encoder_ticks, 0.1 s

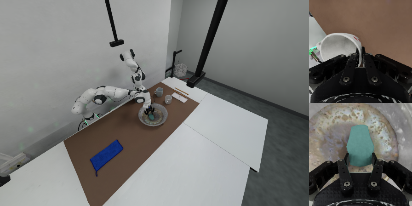R joints 45 49 1 -64 -15 120 71, 574 134 59, 24 -5 -97, -28 -96 -2, 54. L joints -15 -41 -29 -165 -18 116 -79, 220 271 81, -14 12 -98, 84 -51 -18, 8. Camera 1180 -403 1127, -48 49 -72, 71 70 0
2563,2601,2060,1316,1874,3412,2852,54,1880,1579,1715,171,1839,3372,1151,8

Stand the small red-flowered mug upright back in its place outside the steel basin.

2568,2620,2048,1299,1859,3447,2853,14,1874,1621,1710,184,1829,3396,1165,0
